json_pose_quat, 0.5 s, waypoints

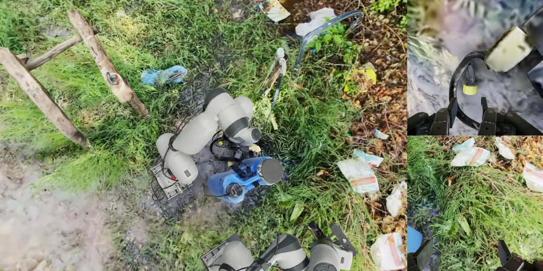R 352 -329 584, 47 1 -88, 0 -100 -1, 89. L 326 310 93, -28 31 -91, 5 -94 -34, 37. Camera -28 3 1780, 15 24 -96, 85 -53 0
{"right": {"position": [0.352, -0.329, 0.584], "rotation": [0.005, -0.970, -0.001, -0.244], "gripper": 0.089}, "left": {"position": [0.326, 0.310, 0.093], "rotation": [0.166, -0.976, -0.048, 0.133], "gripper": 0.037}}

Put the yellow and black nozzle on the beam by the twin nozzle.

{"left": {"position": [0.313, 0.326, 0.041], "rotation": [0.167, -0.976, -0.033, 0.132]}}
